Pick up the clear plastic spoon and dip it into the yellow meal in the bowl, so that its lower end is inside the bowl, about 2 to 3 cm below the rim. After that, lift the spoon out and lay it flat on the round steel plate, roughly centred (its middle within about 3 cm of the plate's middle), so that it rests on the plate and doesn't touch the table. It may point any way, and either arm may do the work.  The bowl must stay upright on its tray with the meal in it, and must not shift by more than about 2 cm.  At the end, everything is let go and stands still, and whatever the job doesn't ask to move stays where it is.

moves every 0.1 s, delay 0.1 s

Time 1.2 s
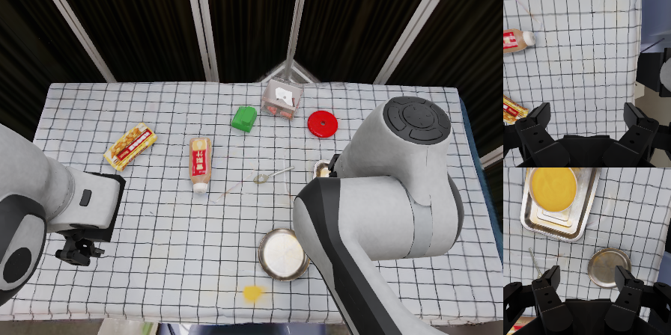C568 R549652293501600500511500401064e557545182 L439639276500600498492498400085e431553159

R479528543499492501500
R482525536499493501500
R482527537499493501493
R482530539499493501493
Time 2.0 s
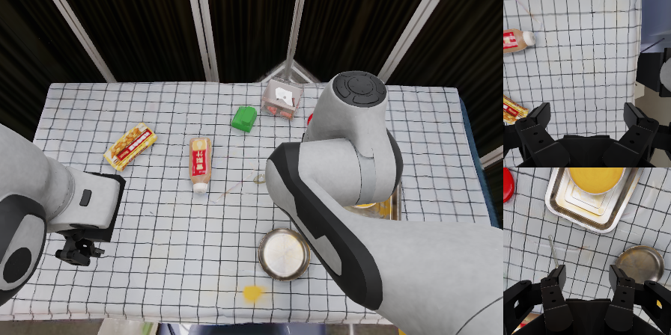C568 R539664311499600500522500402051e555547207 L439639276500600498492498400085e431553159

R484537539500492499500
R487533534500493499500
R487536532500493499493
R489535530500493499493
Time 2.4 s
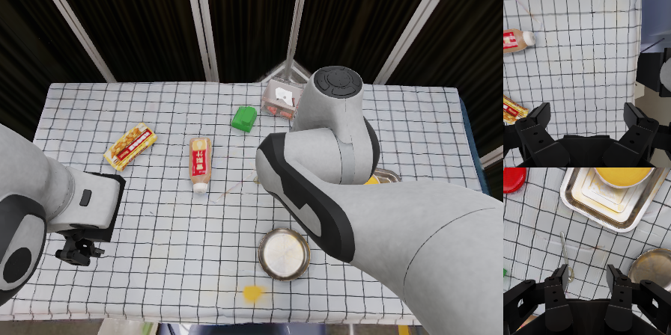C568 R535672320499600500527500404044e554550218 L439639276500600498492498400085e431553159

R490534528500493499500
R490531525500493499500
R492527521500494499500
R493523518500495499493
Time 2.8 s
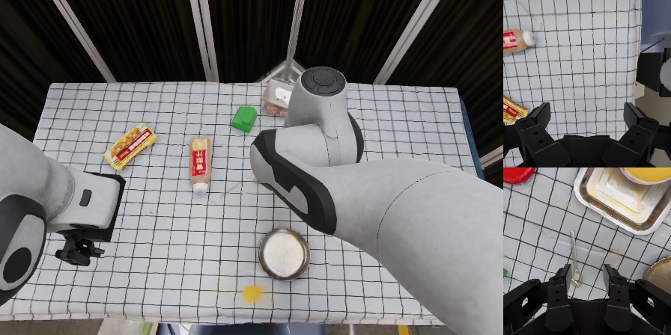C568 R532680325499600500532500405039e553554227 L439639276500600498492498400085e431553159

R495520515500496499493
R496518513500496499500
R496517512500496499500
R497516511501496499500
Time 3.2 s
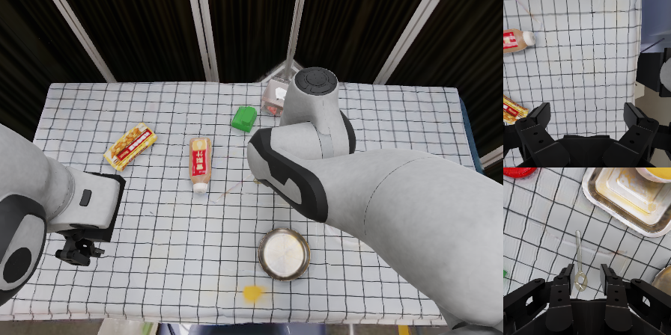C568 R531684328500600499534499406031e552557231 L439639276500600498492498400085e431553159

R496516511501497499500
R497517510501497499500
R497514509
R498512508
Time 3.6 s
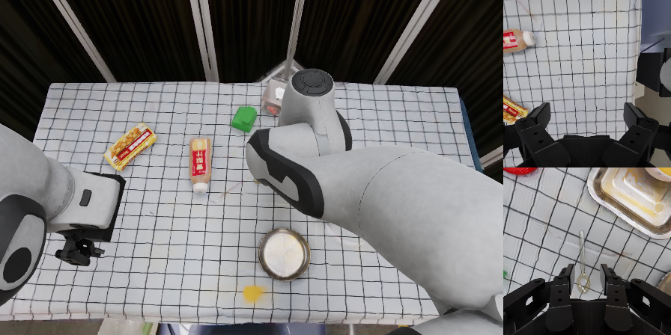C568 R530686330500600499535500406031e552558234 L439639276500600498492498400085e431553159

R499509507
R499508506
R499507506
R499507505
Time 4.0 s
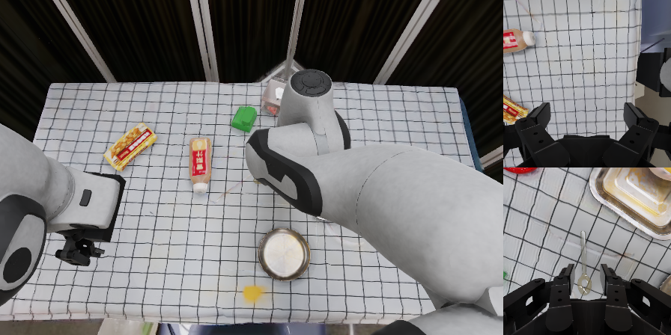C568 R530687330500600500536500407031e552559235 L439639276500600498492498400085e431553159

R499507504
R499506503
R500503502
hold
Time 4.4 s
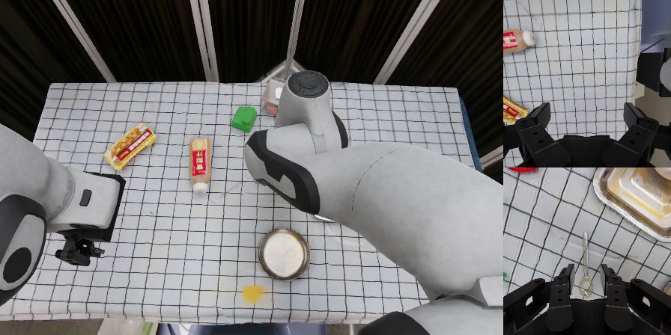C568 R530689331500600500537500407031e551560236 L439639276500600498492498400085e431553159

hold
R501498500
R501498499
R501499499
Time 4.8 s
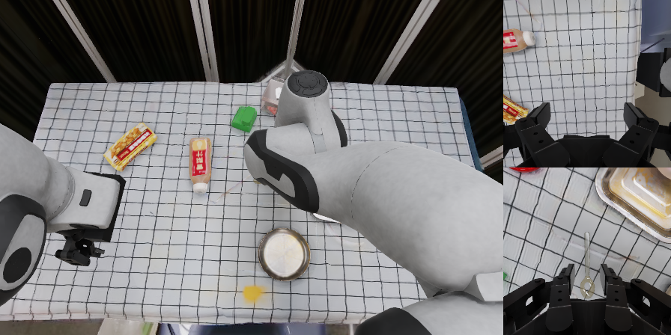C568 R530689332500600500537500407031e551561237 L439639276500600498492498400085e431553159

R501499498
R501499498
R501499498
R501499498
R501499498
R501511499
R501523500
R501534500
R500540501500499500500
R499539501
R499529502
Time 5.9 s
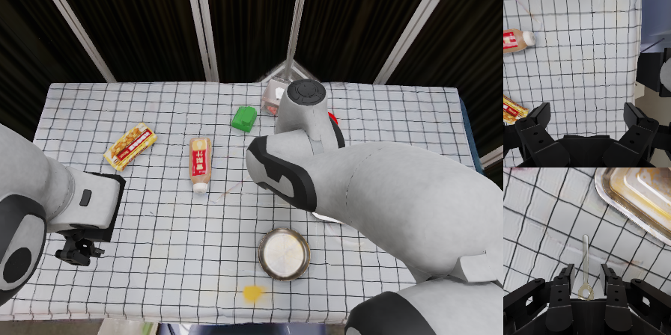C568 R530698331501600500538499407031e551563240 L439639276500600498492498400085e431553159

R498523503
R498518504
R498515505
R498513505
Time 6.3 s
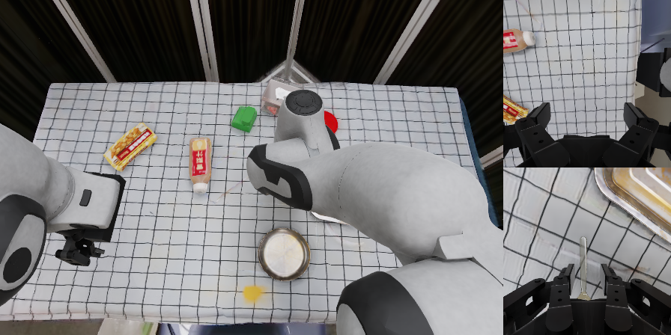C568 R530703331500600499538499408031e551566243 L439639276500600498492498400085e431553159

R498512505
R498513505
R498511505
R498511506
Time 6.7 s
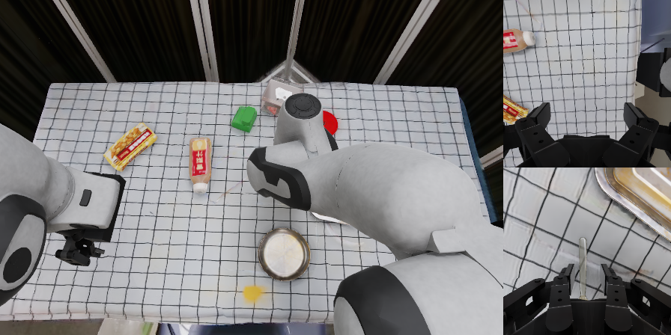C568 R531705331500600499538499408031e551567244 L439639276500600498492498400085e431553159

R498510506
R498509506
R498508506
R498507505
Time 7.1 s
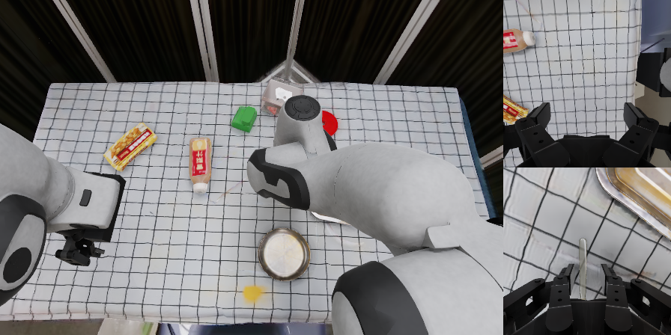C568 R531707331500600499538499408031e550568245 L439639276500600498492498400085e431553159

R498506505
R498506505500501500496
R498505505
R498505505500501500493
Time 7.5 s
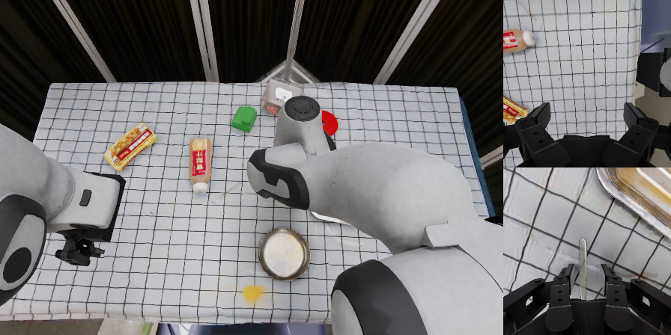C568 R530708331500600499539499408029e550568246 L439639276500600498492498400085e431553159

R498505504
R499504503500501500495
R499502502
R499501501500501500476
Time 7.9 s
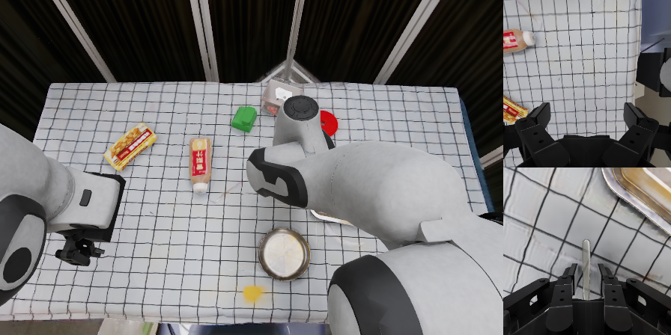C568 R530709332500600499539499408021e550570247 L439639276500600498492498400085e431553159

R500499500501501500479
R500499499501501500482
R500499499500500500490
R500499498500500500492
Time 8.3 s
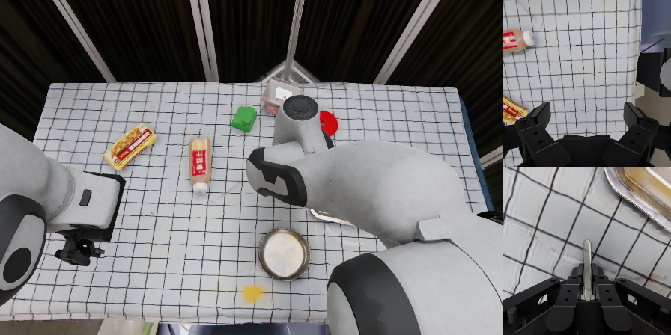C568 R530709332500600500538500407008e550570247 L439639276500600498492498400085e431553159

R500499498500500500492
R500499498500500500492
R500499498
R500499498
R500499498
R501499498
R501499498
R501499498
R501499498
R501499498
R501499498
R501499498
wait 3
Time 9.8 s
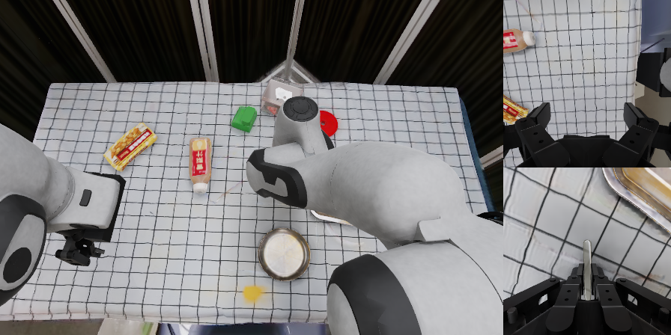C568 R530709332500600500538500407008e550570247 L439639276500600498492498400085e431553159

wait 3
R501488501
R503478500
R506459499500502497492
R510444496500503493492
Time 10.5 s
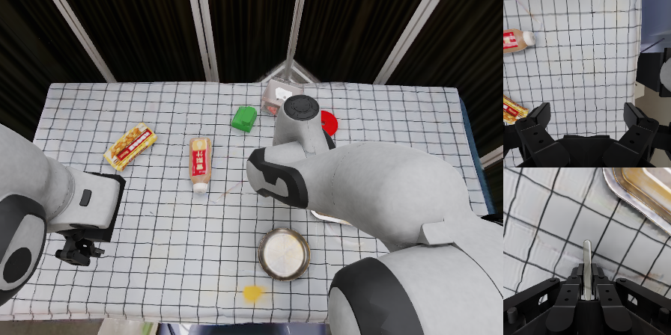C568 R530705333501600501538501407008e550567244 L439639276500600498492498400085e431553159

R516432492500507487492
R519426489501509481492
R525427485501511478492
R530431482501512477492
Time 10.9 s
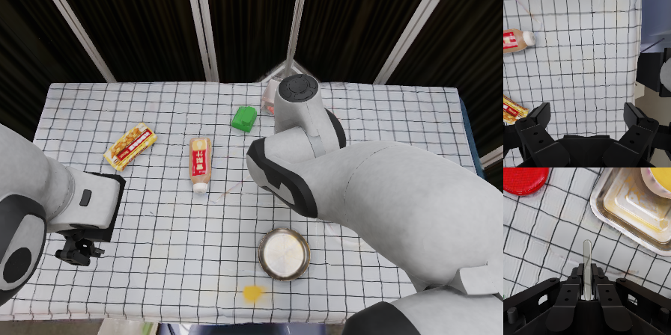C568 R536688333514599503532498405008e550560236 L439639276500600498492498400085e431553159

R541442480501512477492
R551451479502513477492
R553467479502512480492
R551479480501511482492
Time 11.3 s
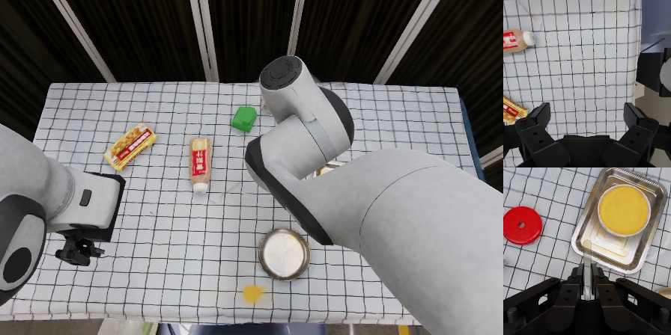C568 R548670329537593503520495402008e549554226 L439639276500600498492498400085e431553159

R547487481500509484492
R545493482500509484492
R544495482500509484492
R544496482501509484492
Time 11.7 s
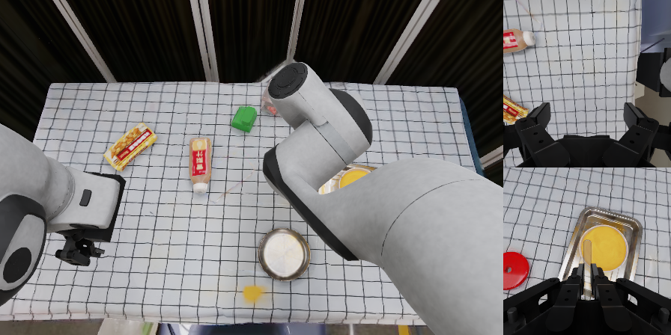C568 R566666324554584500508495400008e551552222 L439639276500600498492498400085e431553159

R544498483501508484492
R544499483501508484492
R544500483501509484492
R541502484501509485492
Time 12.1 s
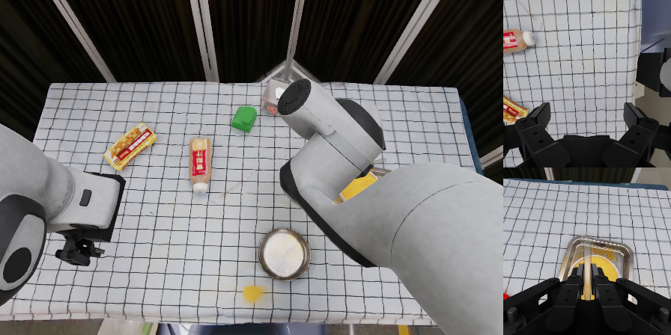C568 R578666320565576497500496400008e552552222 L439639276500600498492498400085e431553159

R536505487500508486492
R530507490500507488492
R525508493499506489492
R519508496499505491492
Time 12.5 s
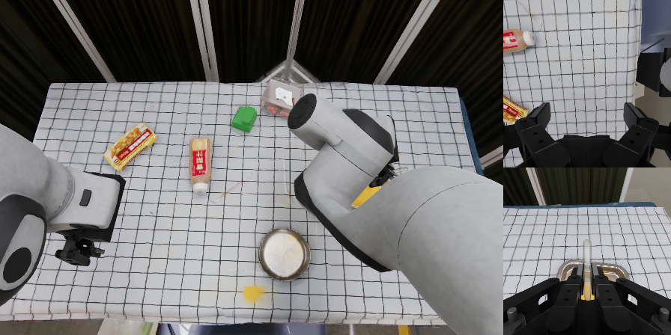C568 R590666315574567494493499400008e552552223 L439639276500600498492498400085e431553159

R515508498499504492492
R512507499499503493492
R511507499499503493492
R510507499499503494492
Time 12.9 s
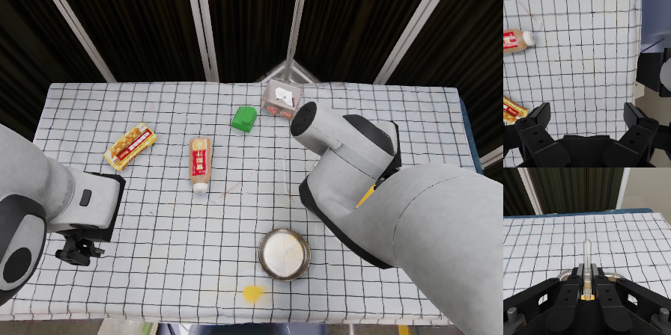C568 R594669314578563492490500400008e552554225 L439639276500600498492498400085e431553159

R510506499499503494492
R510506499499503494492
R509505500498503494492
R506504500498503495492
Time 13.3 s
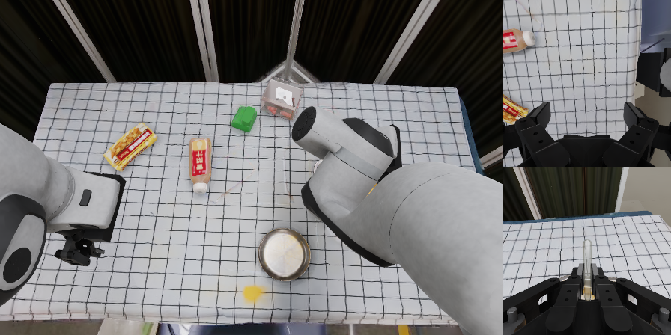C568 R597670313579560492489501401008e552554227 L439639276500600498492498400085e431553159

R504503501498502496492
R502502503498502497492
R502501503499502497492
R502500503499502497492
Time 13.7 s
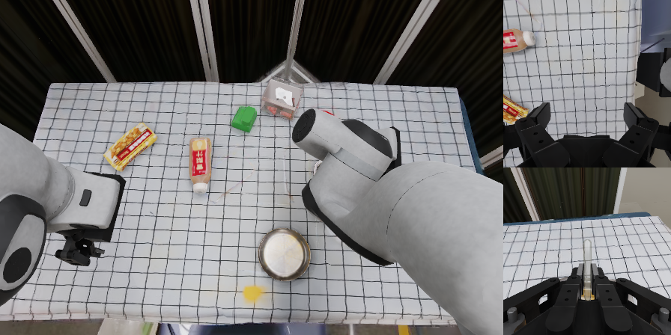C568 R597671312580559491488501401008e552555228 L439639276500600498492498400085e431553159

R502500503498501497492
R501500504498501497492
R500501505
R500501504
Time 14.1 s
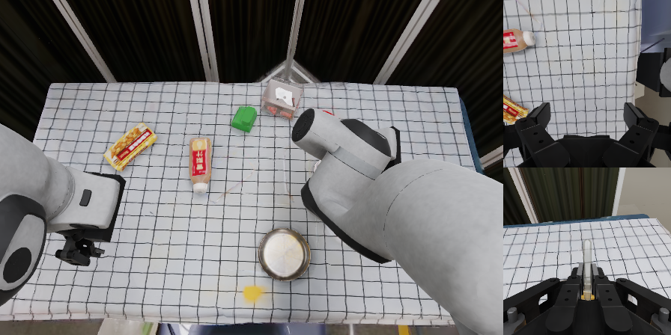C568 R598671313581557489487500401008e551555229 L439639276500600498492498400085e431553159

R500501502
hold
hold
R500499498
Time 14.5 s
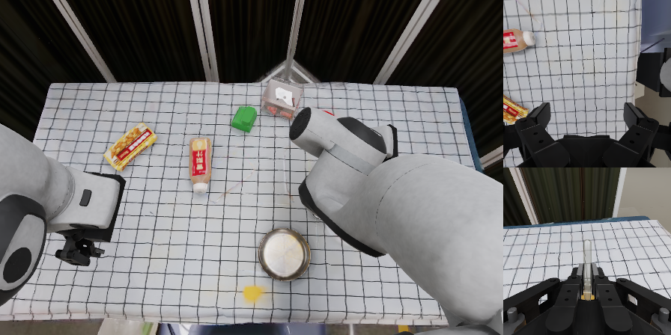C568 R598671314582556489487500401008e550556230 L439639276500600498492498400085e431553159

R499499498
R499499498
R499499498
R499499498
R499499498
R499499498
R495509499
R493518499
R493520499
R491525500
R490526501
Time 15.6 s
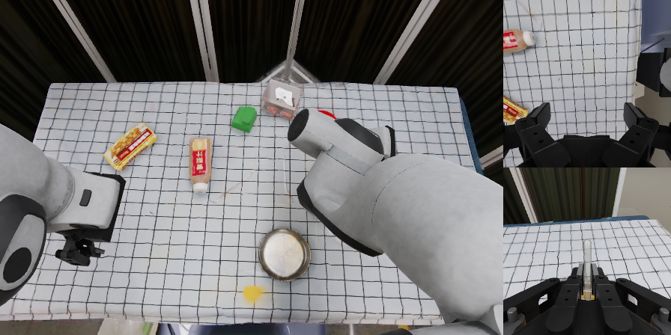C568 R597673313582556489487499401008e550557231 L439639276500600498492498400085e431553159

R490525502
R491523504
R492520505502500502492
R492519506503501502492
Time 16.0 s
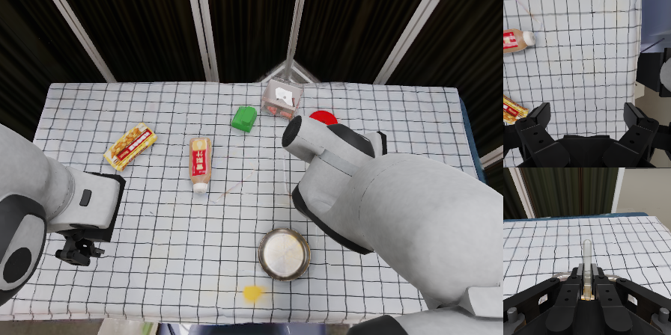C568 R595677312582555488487498401008e548559233 L439639276500600498492498400085e431553159

R492518507503501502492
R492517507502501502492
R493517507502500502492
R494516507502500502492
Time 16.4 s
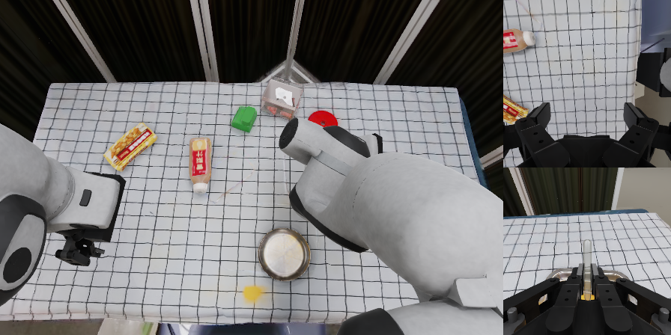C568 R594679312582555488487498401008e548560235 L439639276500600498492498400085e431553159

R494515506502500502492
R495513506502500502492
R496511506502501502492
R496511506502501502492
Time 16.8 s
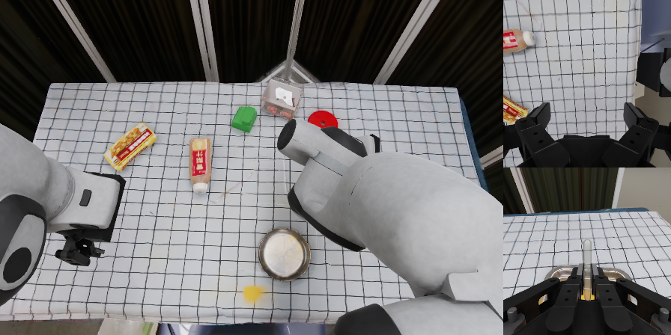C568 R593680312582555488487498401008e547560236 L439639276500600498492498400085e431553159

R497510506502501502492
R498509505
R499507503
R500504502
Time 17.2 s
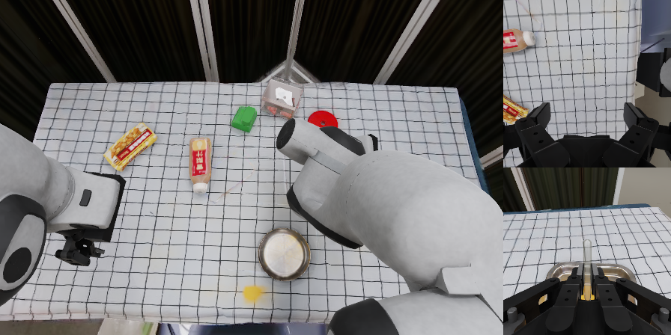C568 R592682314582556488487499401008e547561237 L439639276500600498492498400085e431553159

R500504501
R500504500
R500503500
R500503500
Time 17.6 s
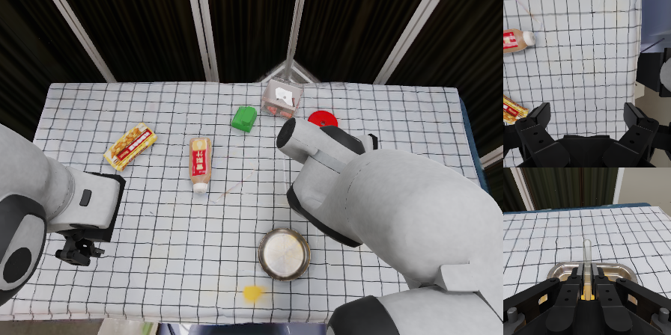C568 R592682314582557488486499401008e547561237 L439639276500600498492498400085e431553159

R499503500
R499502500
R499502500
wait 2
R504494499
R508487499
R510472497
R512457496
R505438492500498504492
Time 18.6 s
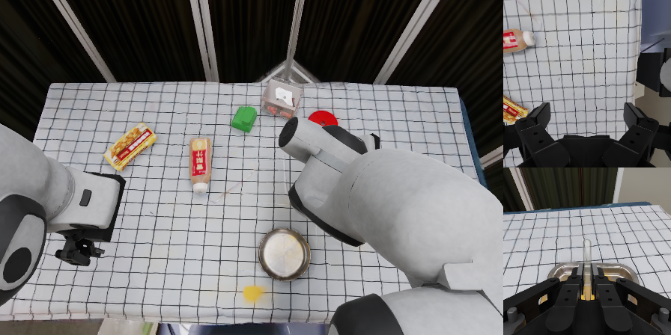C568 R593682314581557488485500401008e548561236 L439639276500600498492498400085e431553159

R498422488499496507492
R498431484498497506492
R487447471498497507492
R477466460497496509492
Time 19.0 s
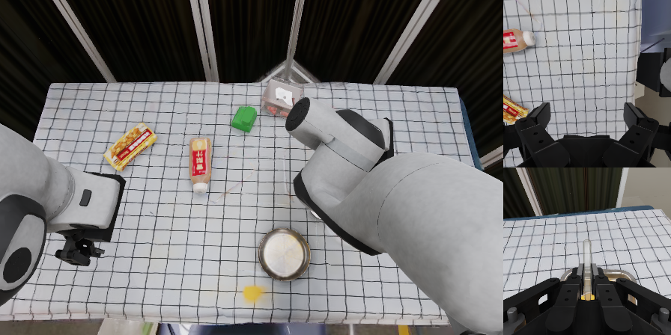C568 R592668317577563492488502401008e551555228 L439639276500600498492498400085e431553159

R468478454496495511492
R475483460496495508492
R474488462497495509492
R472493462497494511492
